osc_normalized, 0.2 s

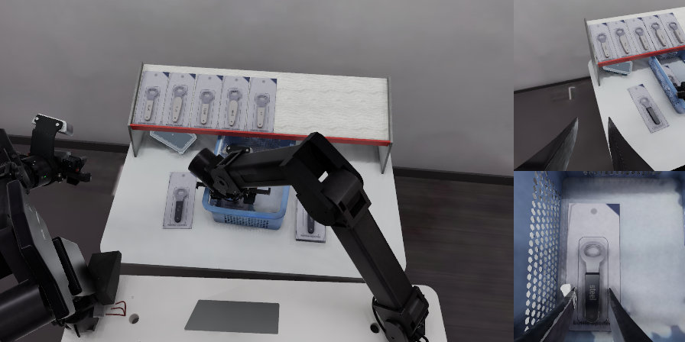R 337 37 20, 47 -4 -88, -9 -100 0, 37. L 291 366 204, 75 -23 -62, -29 -96 0, 35. Camera -215 -36 943, 55 2 -83, 5 -100 1

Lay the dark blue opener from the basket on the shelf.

[0.000, 0.000, 0.000, 0.000, 0.000, 0.000, 0.18, 0.000, 0.000, 0.000, 0.000, 0.000, 0.000, 0.18]
